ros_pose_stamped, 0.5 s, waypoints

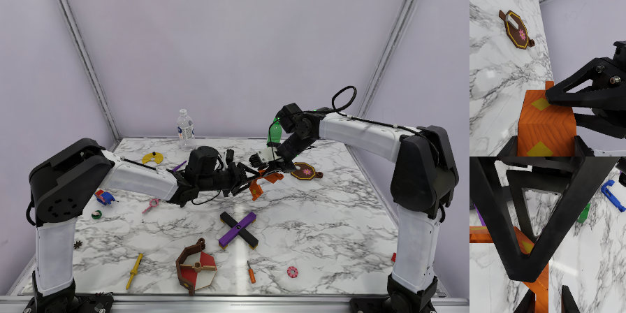R 350 -98 160, 5 57 -82, 87 39 32, 19. L 324 -61 153, 35 -89 -28, -18 -36 92, 48. Camera -174 1 659, 77 -1 -64, 0 -100 1
right_pose: {position: {x: 0.3499, y: -0.0976, z: 0.1599}, orientation: {x: -0.484, y: -0.823, z: -0.268, w: 0.128}}
right_gripper: {position: 0.0186}
left_pose: {position: {x: 0.3242, y: -0.0605, z: 0.1534}, orientation: {x: 0.801, y: 0.029, z: 0.198, w: 0.565}}
left_gripper: {position: 0.0485}

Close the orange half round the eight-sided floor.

right_pose: {position: {x: 0.3502, y: -0.1051, z: 0.1691}, orientation: {x: -0.484, y: -0.823, z: -0.267, w: 0.129}}
right_gripper: {position: 0.0189}
left_pose: {position: {x: 0.3243, y: -0.0612, z: 0.1526}, orientation: {x: 0.801, y: 0.029, z: 0.202, w: 0.562}}
left_gripper: {position: 0.0394}
